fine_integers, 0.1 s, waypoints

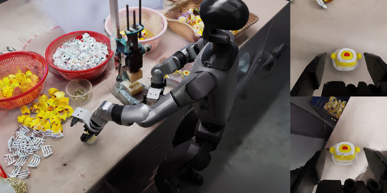R 185 51 31, -12 46 -88, 97 22 -2, 63. L 371 267 28, 48 -3 -88, -3 -100 1, 64. Camera -149 805 1004, 31 -61 -73, -90 -44 0
18503,5066,3063,-16964,-21137,-4067,6322,37142,26701,2822,30230,-423,7692,6428

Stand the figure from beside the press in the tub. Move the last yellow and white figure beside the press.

18366,5251,2813,-16935,-21130,-4165,3404,37242,26663,2571,30279,-676,7643,3402
